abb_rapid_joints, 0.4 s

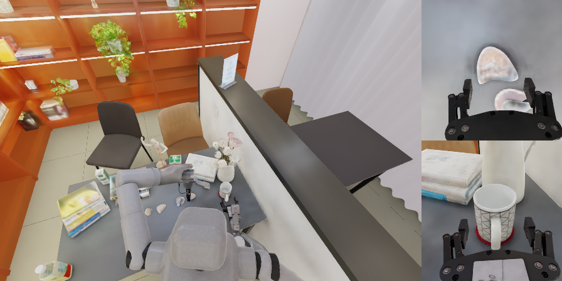R joints -20 49 -45 -132 22 -2 -48, 351 -129 123, 97 17 -16, 17 -98 1, 69. L joints -104 26 127 -94 -59 51 -37, 405 126 45, 0 0 -100, -100 -9 0, 65. Camera -97 -16 1176, 66 2 -75, 7 -100 3
T_ROB_R: MoveAbsJ [-19.6,49.0,-45.2,-131.7,22.0,-2.0,-48.2], vmax, fine, tool0;
T_ROB_R: g_MoveTo 68.7;
T_ROB_L: MoveAbsJ [-104.1,25.9,127.2,-93.7,-59.1,50.6,-36.9], vmax, fine, tool0;
T_ROB_L: g_MoveTo 64.9;

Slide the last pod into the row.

T_ROB_R: g_MoveTo 69.8;
T_ROB_L: MoveAbsJ [-106.0,34.3,129.3,-100.6,-68.4,54.9,-26.8], vmax, fine, tool0;
T_ROB_L: g_MoveTo 65.2;
